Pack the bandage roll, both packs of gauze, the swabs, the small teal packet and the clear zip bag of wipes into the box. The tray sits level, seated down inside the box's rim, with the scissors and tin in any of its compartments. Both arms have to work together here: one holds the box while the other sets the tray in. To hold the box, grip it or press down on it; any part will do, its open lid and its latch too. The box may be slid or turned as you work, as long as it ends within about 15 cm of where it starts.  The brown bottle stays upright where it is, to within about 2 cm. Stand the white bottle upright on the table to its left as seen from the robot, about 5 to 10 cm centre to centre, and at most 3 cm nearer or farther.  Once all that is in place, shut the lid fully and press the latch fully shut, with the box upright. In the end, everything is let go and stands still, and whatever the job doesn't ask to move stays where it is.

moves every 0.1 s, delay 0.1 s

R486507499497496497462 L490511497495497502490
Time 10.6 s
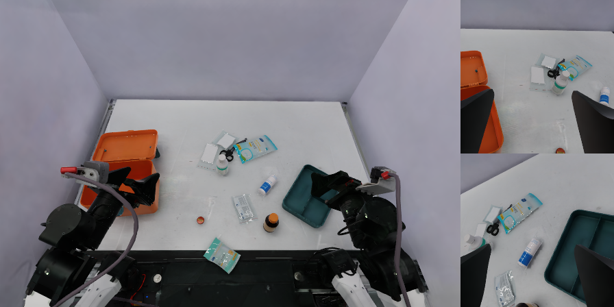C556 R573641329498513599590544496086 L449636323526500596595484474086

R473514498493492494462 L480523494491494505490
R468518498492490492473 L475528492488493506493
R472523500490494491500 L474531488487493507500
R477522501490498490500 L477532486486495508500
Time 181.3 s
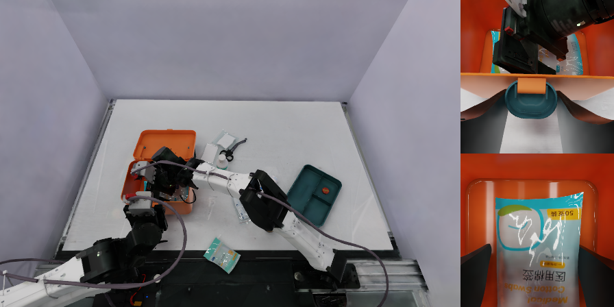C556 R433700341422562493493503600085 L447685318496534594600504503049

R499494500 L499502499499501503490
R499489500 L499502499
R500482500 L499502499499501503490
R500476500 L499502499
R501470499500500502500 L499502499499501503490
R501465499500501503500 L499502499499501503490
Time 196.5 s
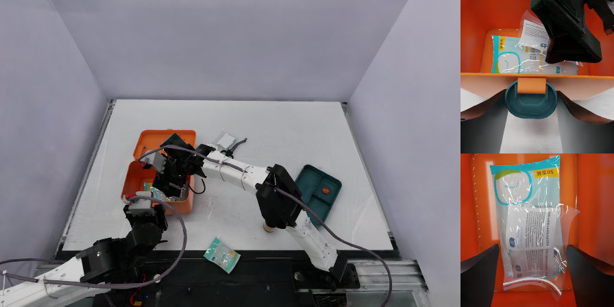C556 R445691343429570495499506600068 L447685318496534594600504503049

R492506495503497499490 L499502499
R491506496503497500490 L498502499
R490501495502497501490 L499502499
R490497494502496502490 L499502499499501503490
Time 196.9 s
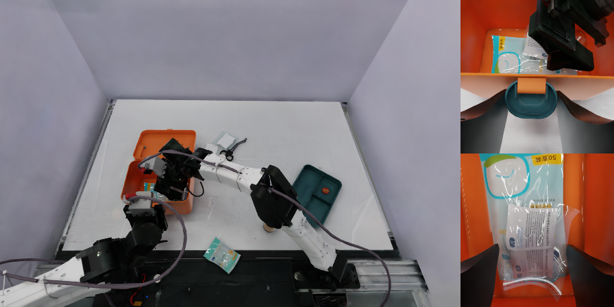C556 R446697343433574496500506600068 L447685318496534594600504503049

R490496494502496502514 L499502499499501503490
R490496494502496502513 L499502499
R490495494502497502511 L499502499499501503490
R491493497502498503500 L499502499
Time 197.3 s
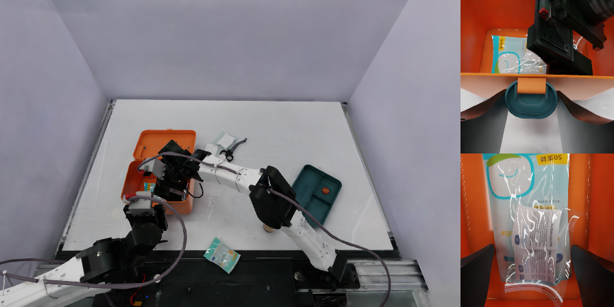C556 R446698342433574494498505600080 L447685318496534594600504503049

R491490499502498503500 L499502499
R492489500501499504500 L499502499
R493489500501499503500 L499502499
R495472498500499506500 L499502499
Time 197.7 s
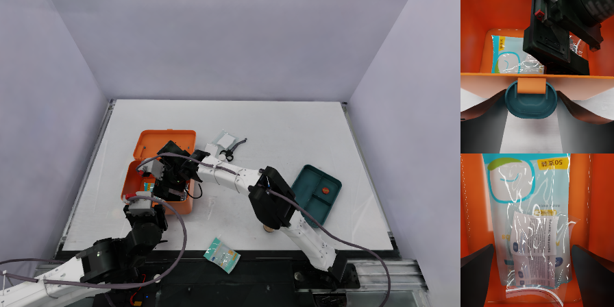C556 R444697342432573495497504600080 L447685318496534594600504503049

R497452497500499508500 L499502499499501503490
R497430497500499515500 L499502499
R497407498500499521500 L499502499499501503490
R498414497500499519476 L499502499
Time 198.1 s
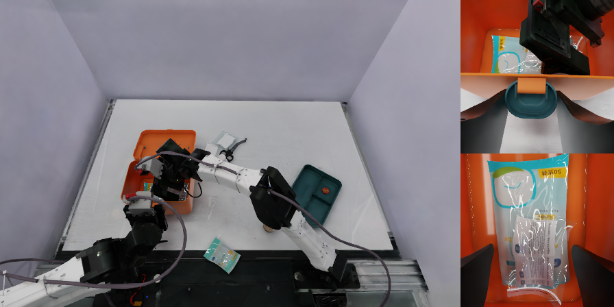C556 R443692342429571495496503600080 L447685318496534594600504503049

R500413498499500521476 L499502499
R504422499497502521482 L498502499
R513436504494508516500 L499502499
R521440508493513512500 L499502499
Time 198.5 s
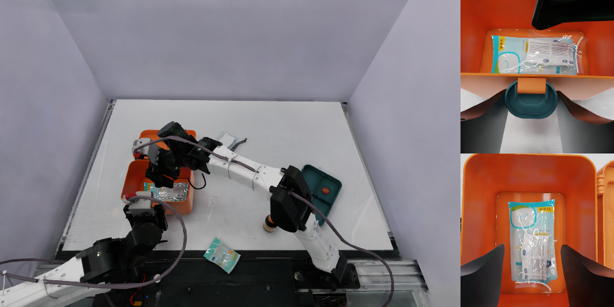C556 R442667341417555496494499600056 L447685318496534594600504503049

R531457515493517505500 L499502499499501503490
R539478520493519499500 L499502499
R547500524492521493500 L499502499
R551515525491522489500 L499502499
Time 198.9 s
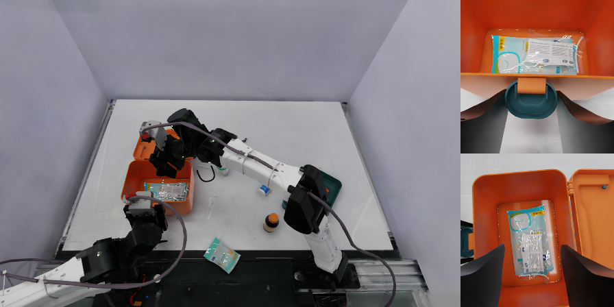C556 R448654345413549504506502600056 L447685318496534594600504503049

R553521524491522486500 L499502499
R554520522491521486500 L499502499
R554515521492521487500 L499502499
R555514521492521487500 L499502499
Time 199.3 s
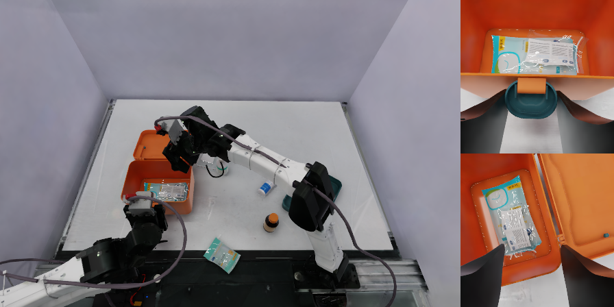C556 R458661354421559516524506597056 L447685318496534594600504503049

R556514521492521487500 L499502499
R556514520492521486500 L499502499
R556515519492521486500 L499502499
R554515517492521487500 L499502499
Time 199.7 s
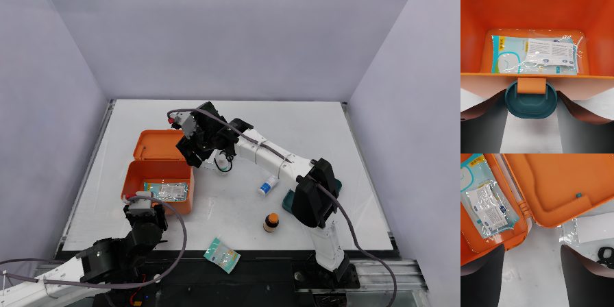C556 R470666362432569525541507591056 L447685318496534594600504503049

R542511512494517490500 L499502499
R537510511494515491500 L499502499
R533510509495513492500 L499502499
R532510509495513492500 L499502499
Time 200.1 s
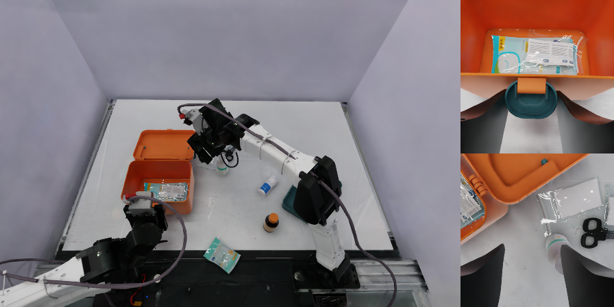C556 R480670368443576531553506584056 L447685318496534594600504503049

R530510510495512493500 L499502499499501503490
R524508507495510494500 L499502499
R521509506495509495500 L499502499
R519509505495509495500 L499502499
